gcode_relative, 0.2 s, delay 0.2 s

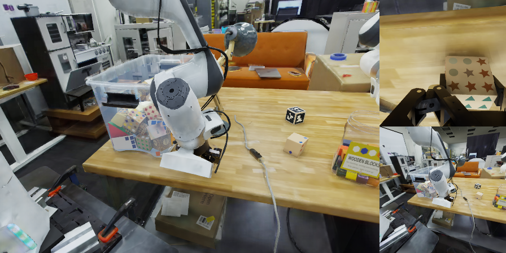R 461 -181 36, 46 8 -88, -19 98 0, 56. Camera -13 -469 485, 71 50 -49, 55 -84 -6

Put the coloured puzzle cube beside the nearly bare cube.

G91 G1 X0.7 Y-0.1 Z23.0 A0.0 B0.0 C0.0 S17.0
